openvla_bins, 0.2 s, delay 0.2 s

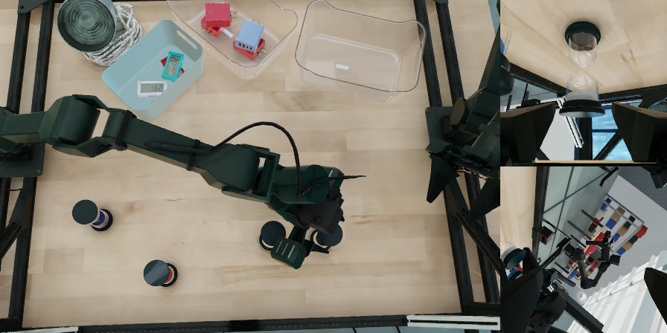R 319 62 703, -57 82 6, 35 31 -89, 79. L 147 122 809, 67 53 52, 47 -85 25, 62. Camera 909, 1 -27 -96

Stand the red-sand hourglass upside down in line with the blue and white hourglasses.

128 128 128 128 128 128 254 125 125 124 128 128 128 255
